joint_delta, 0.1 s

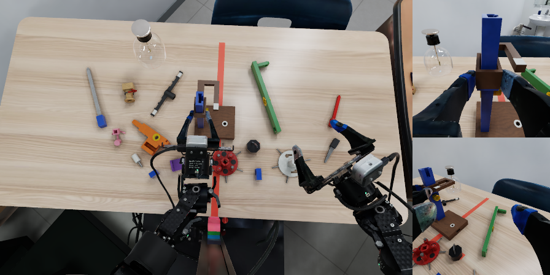R joints -26 52 -7 89 32 26 37, 277 -200 230, 81 58 -1, 58 -81 -1, 92. L joints 5 0 30 71 -9 30 -29, 334 44 159, 100 1 2, 1 -100 -1, 28. Camera 143 19 762, 22 1 -98, 6 -100 0

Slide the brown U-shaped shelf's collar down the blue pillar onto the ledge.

R500500500500500500500501 L499501500498498500498513
